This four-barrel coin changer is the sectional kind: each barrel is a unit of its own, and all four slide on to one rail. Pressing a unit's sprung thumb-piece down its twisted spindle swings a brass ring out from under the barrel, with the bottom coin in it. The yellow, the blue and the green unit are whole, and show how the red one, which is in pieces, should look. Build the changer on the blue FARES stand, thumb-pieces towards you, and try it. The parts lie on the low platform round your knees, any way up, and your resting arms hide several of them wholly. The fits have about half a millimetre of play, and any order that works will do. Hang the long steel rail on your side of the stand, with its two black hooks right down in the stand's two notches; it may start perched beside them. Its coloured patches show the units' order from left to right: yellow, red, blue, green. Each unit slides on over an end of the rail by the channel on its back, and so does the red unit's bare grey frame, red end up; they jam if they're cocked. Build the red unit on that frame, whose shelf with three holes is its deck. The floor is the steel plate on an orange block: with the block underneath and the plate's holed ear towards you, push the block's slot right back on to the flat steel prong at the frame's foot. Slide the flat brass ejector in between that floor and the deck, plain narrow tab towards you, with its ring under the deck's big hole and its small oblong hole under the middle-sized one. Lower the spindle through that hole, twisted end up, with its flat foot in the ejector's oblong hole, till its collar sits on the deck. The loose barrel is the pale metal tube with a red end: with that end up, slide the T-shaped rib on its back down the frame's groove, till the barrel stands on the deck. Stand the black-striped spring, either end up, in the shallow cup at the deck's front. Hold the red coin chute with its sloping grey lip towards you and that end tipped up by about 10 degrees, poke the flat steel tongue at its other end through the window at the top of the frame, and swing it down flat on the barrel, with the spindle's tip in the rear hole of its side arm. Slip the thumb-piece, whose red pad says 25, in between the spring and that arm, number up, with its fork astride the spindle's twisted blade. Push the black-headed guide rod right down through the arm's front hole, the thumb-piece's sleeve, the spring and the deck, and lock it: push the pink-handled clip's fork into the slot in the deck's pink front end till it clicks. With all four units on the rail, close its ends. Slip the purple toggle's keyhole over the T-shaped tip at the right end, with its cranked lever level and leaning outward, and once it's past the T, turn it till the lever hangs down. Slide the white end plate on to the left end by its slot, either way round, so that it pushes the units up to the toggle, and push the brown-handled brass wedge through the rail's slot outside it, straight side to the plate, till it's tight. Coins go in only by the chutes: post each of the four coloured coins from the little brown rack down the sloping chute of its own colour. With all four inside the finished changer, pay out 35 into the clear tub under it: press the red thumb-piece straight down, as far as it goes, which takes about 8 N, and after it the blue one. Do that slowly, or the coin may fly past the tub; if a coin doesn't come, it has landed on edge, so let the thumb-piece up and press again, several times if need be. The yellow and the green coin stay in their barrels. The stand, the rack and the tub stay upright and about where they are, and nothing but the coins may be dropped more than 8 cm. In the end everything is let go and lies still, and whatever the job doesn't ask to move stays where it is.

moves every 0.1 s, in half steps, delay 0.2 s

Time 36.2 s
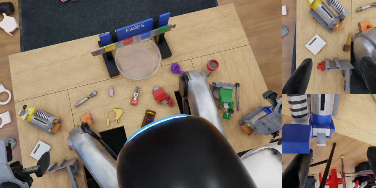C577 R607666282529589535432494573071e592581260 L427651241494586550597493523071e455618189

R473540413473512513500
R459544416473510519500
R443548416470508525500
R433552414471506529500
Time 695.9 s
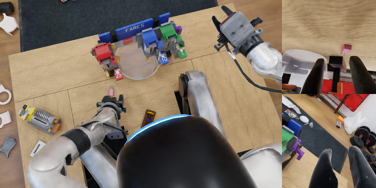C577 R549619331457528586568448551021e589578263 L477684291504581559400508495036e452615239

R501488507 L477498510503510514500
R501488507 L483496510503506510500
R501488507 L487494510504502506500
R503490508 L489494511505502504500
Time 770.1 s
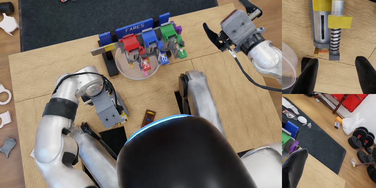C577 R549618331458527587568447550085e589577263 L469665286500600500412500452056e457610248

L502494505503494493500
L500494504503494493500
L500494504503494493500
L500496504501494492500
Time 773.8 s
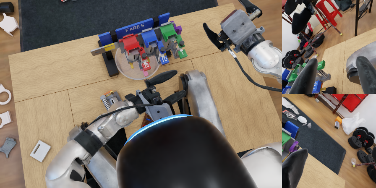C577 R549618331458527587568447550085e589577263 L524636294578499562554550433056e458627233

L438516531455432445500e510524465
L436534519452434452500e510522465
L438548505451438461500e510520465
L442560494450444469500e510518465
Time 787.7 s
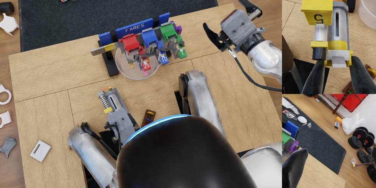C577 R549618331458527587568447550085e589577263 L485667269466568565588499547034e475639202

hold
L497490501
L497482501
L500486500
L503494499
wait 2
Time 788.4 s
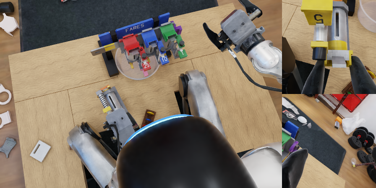C577 R549618331458527587568447550085e589577263 L484665269465567565588499548034e475639202

hold
L491484518510506508490
L477468536524512516490
L470452548534516523490
L474448548537518521490
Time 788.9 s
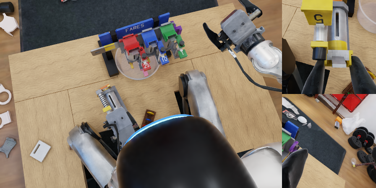C577 R549618331458527587568447550085e589577263 L483663272465563570589500545034e473639203

L482444544537520521490
L485444541534520523490
L489442539533522524490
L491442537531522525490
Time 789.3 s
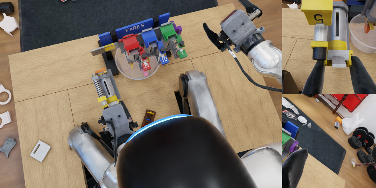C577 R549618331458527587568447550085e589577263 L479654279468543585594504533034e466636204

L496444531530522527490
L501444529530524527490
L505444526527526528490
L507444525527526528490
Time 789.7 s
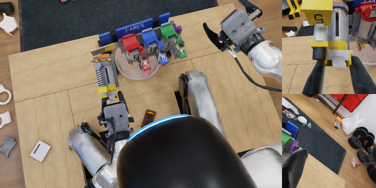C577 R549618331458527587568447550085e589577263 L479645285477524595597515520034e461633206

L511448520525526528490
L514450514525526530490
L517454511522526531490
L520456510522526531490
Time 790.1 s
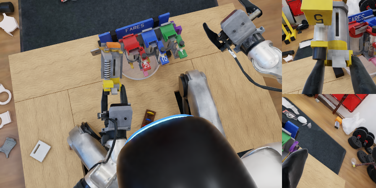C577 R549618331458527587568447550085e589578263 L481638288492509599596529505034e456630208

R481492503504484502500 L521460506519526532490
R464486505508470501500 L522464505519526532490
R452488506510462497500 L523468503517528533490
R450500501507460492500 L525468502517528533490
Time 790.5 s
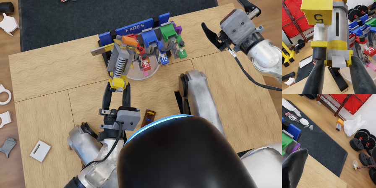C577 R544615332447522582564447556085e590582263 L487632289512499599587549490034e452625209

R445512497505458489500 L522476498514526534490
R443518492503458486500 L523482496514526534490
R439522490501460483500 L522486494512526535490
R438526488501460481500 L522490494512524535490
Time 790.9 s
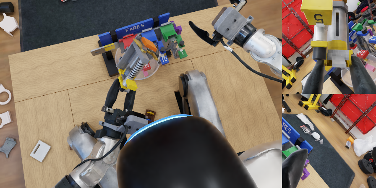C577 R533615332428521566546443568085e589591266 L492630288530498595572566478034e449621211

R437528485499462480500 L518496492509522536490
R438530483500462478500 L519496490509524536490
R436528482501464477500 L515500491508522538490
R437528481501464477500 L515502491509522536490
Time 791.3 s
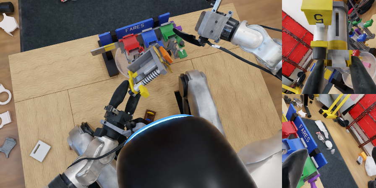C577 R522618330418527550525439575085e585597270 L495631286543504590554579471034e446617212

R439526479502464475500 L511508489506522537490
R440526478502464473500 L506512490506520537490
R442522478503466471500 L501516492506520539490
R444520477503468471500 L499516493506518539490
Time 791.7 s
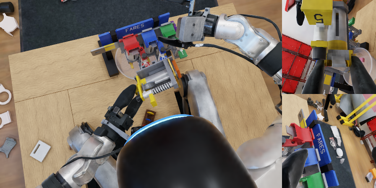C577 R509621326413538530499436577085e578600277 L498634283554515583530589465034e445613213

R449518477504470469500 L492520493503516540490
R450516475506470470500 L487524495502514542490
R453514477508470469500 L483524495502514542490
R457512478508472469500 L480522496503514540490
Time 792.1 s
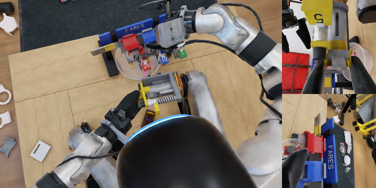C577 R499624322416553514472436572085e570600282 L499639280559530575502592462034e443610213

R475506488506482479500 L476524496500512541490
R490502494502492490500 L470526499500512541490
R497498497 L462526502502510544490
R494492498 L458526502502508544490
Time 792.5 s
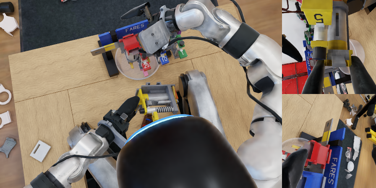C577 R495627319423564506455440566085e564598285 L496645277557548567472588461034e443607214

R493492497 L449526507502504544490
R493492497 L446524510502504544490
R492490494 L442520515502504544490
R493490497 L437518515503502546490
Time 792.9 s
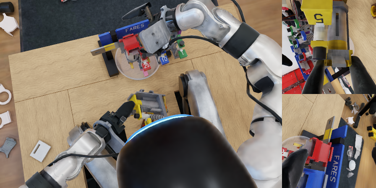C577 R495627320423564506455440566085e564598285 L490651276547563562447576463034e442605214

R493490497 L432514518503500546490
R493490497 L428512518503498546490
R492490494 L424506523503498546490
R492490494 L418504525503496546490
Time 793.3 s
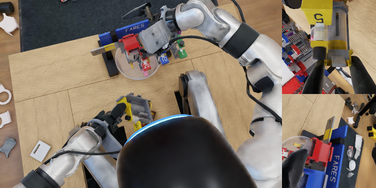C577 R495627320423564506455440566085e564598285 L481655276532575559427559465034e442603215

R493492495 L416496537507494546490
R494492498 L415490545509492547490
R494492498 L424478564512494544490
R494492498 L433468579513494542490
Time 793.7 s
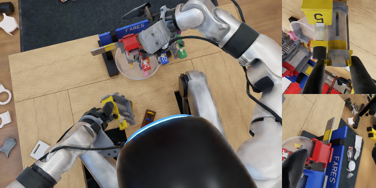C577 R495627319423564506455440566085e564598285 L471656279514580559415540466034e442603218

R494492498 L445470571511492531490
R494492498 L448464569511492531490
R494494498 L450458568512492529490
R496496498 L456452571515492528490
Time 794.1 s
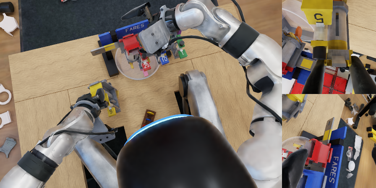C577 R494626319423563506455439565085e563598285 L465653290498579562407521470034e443604225

L460462551511490520490
L466464542511490515490
L468460541512490513490
L472456542514492514490
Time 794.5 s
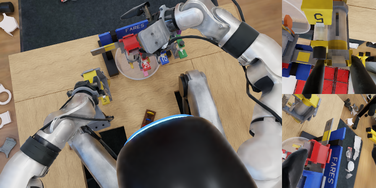C577 R494626319423563506455439565085e563598285 L462649297489576564405510471034e444604230

L471458538513492512490
L471462534511490511490
L474462532511490509490
L475462531512490507490
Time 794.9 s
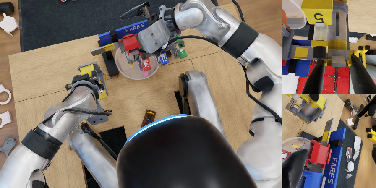C577 R494626319423563506455439565085e563598285 L461647300484574565404504472034e445603233

L475462531512492507490
L475462531512492507490
L476466527511492505490
L478470521510490502490
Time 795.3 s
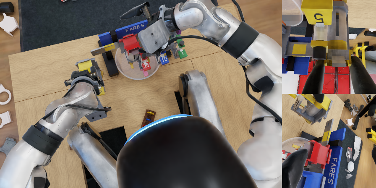C577 R494626319423563506455439565085e563598285 L460645302481573566404501472034e445603234

L479472520511490500490
L482470518511490500490
L482470518512490498490
L482470518512490498490
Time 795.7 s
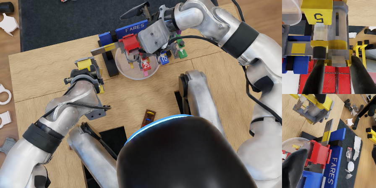C577 R494626319423563506455439565085e563598285 L460645303480573566404499472034e446603235

L484470519512492498490
L484470519512492498490
L482470518511492500490
L482472518511492500490
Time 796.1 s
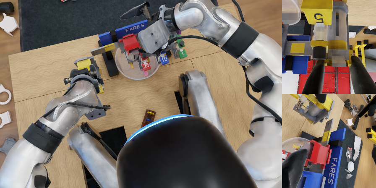C577 R494626319423563506455439565085e563598285 L460645303480572566404499472034e446603235

L482470518511492500490
L482470518512492498490
L484472519510492497490
L484470519510492497490
L482470518511490500490
L482470518512490498490
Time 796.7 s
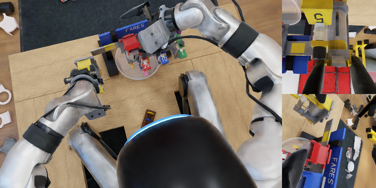C577 R494626319423563506455439565085e563598285 L460645303480572566404499472034e446603235

L484470519512490498490
L484470517510492497490
L484470517510492497490
L484470517510492497490
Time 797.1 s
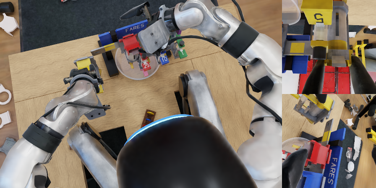C577 R494626319423563506455439565085e563598285 L460645303480572566404499472034e446603235

L482470518512492498490
L482470518512490498490
L485476515509492499490
L486478514509492499490
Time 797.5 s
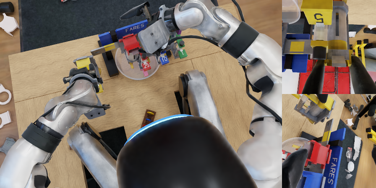C577 R494626319423563506455439565085e563598285 L459644303480572567404499471034e446602235

L488480513507494499490
L488480513507494499490
L488480513507494499490
L488480513507494499490
L488480513507494499490
L492486510507496499490
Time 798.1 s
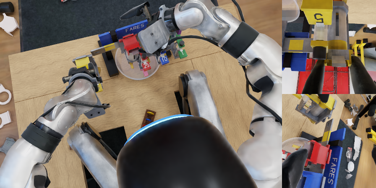C577 R494626319423563506455439565085e563598285 L458643304479571567405500470034e446602235

L495492507
L497494503
L497498501
L497498501
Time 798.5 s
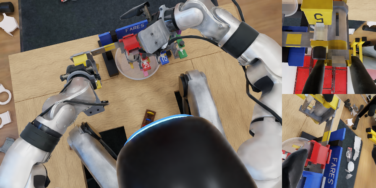C577 R494626319423563506455439565085e563598285 L458642305478570568405501469034e446602235

hold
L497498501
hold
hold
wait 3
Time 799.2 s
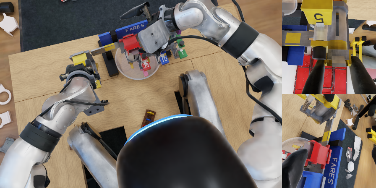C577 R494626319423563506455439565085e563598285 L458641305478569569405501468034e446602236

hold
L502500501494498500490
L505498504489496500490
L503500503492496499490
L502502501494498500490
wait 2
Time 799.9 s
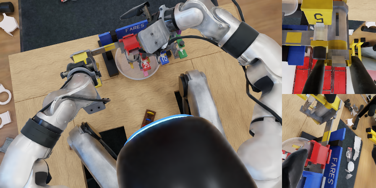C577 R494626319423563506455439565085e563598285 L458641306477571566406500467034e446602237

hold
hold
hold
hold
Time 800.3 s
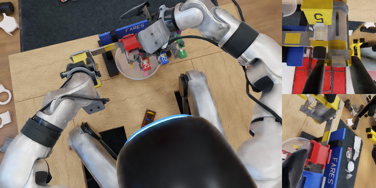C577 R494626319423563506455439565085e563598285 L458641306476572565406500467034e447601237

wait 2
L502498501502500501490
L504498502504500502490
L507498503
L509500504
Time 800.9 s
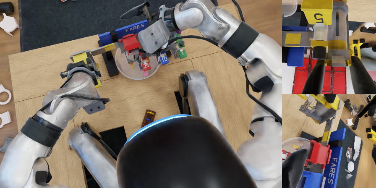C577 R494626319423563506455439565085e563598285 L458641306476572565406500466034e447601238

L508502501
L510502502
L510502502
L512502503
